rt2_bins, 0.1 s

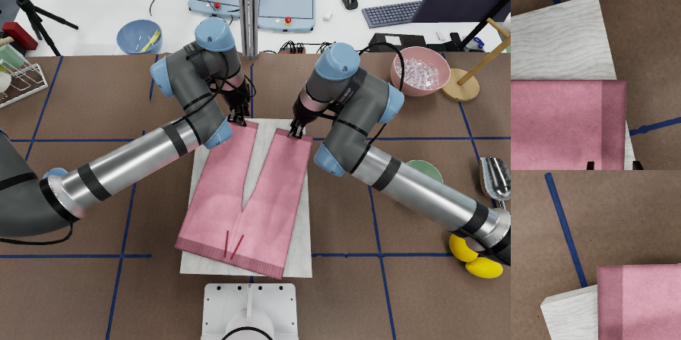R 575 -137 110, 4 16 -99, -96 29 1, 38. L 619 17 111, -5 -16 -99, 96 -28 0, 38. Camera 193 -18 797, 34 0 -94, -1 -100 0

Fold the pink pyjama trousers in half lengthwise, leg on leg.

0 129 128 128 128 128 128 144 129 128 128 128 128 128 145
